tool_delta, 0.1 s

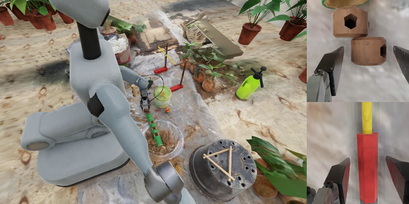R 196 1129 -35, 5 100 7, 95 -7 32, 43. L -75 1123 733, 6 94 -34, -99 0 -16, 56. Camera 1149, 0 80 60, 100 0 0

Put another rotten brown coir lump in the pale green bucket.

R500500500500500500501 L498500504500500500458
